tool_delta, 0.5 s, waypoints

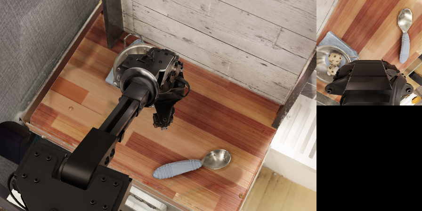R 2 791 317, -1 100 0, 17 0 -99, 43. Camera 864, 0 93 37, 100 0 0

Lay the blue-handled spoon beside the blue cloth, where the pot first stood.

R519559504501500496501
